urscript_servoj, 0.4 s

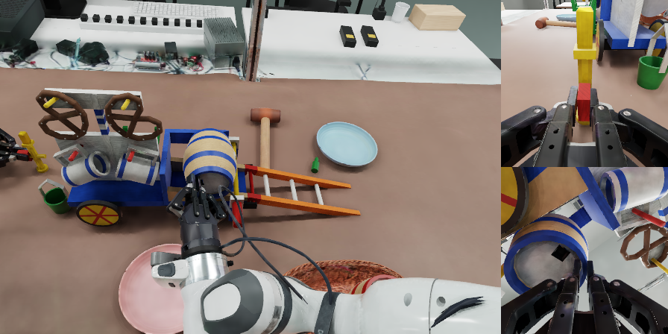R joints 106 66 -36 -75 -75 113 -8, 338 206 188, 99 11 10, -15 81 57, 8. L joints 41 61 -7 -78 -47 80 148, 535 653 55, -2 -98 -21, -100 2 0, 12. Camera -107 182 745, 65 -14 -75, -9 -99 10
servoj([1.8516, 1.1476, -0.6258, -1.3171, -1.3057, 1.9756, -0.1444]) # right
rq_move(231) # right
servoj([0.7198, 1.0724, -0.1222, -1.3630, -0.8231, 1.3931, 2.5764]) # left
rq_move(219) # left

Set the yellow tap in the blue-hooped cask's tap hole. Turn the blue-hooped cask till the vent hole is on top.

servoj([1.8177, 1.1427, -0.5961, -1.3124, -1.3274, 2.0175, -0.4359]) # right
rq_move(254) # right
rq_move(255) # left
